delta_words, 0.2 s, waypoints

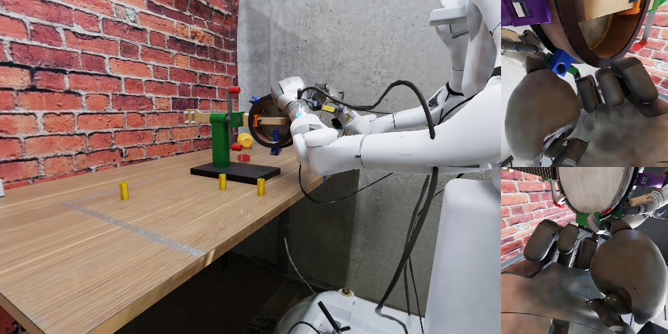R 195 -10 942, -80 30 -52, 49 82 -28, 10, tips -59 -153 225, -58 -171 225, -30 -140 134, -6 -137 139, 10 -146 127. L 144 -12 885, 13 30 94, -60 -74 32, 57, tips -66 138 220, -67 209 220, -28 153 120, -7 157 116, 12 161 110. Camera 242, 0 22 98, 100 0 0

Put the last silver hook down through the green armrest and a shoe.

R left 4 near 7 tipaway 0 close 10t500500500i500500500m500500500 L right 0 tipaway 0 close 43t500500500m500500500r500500500
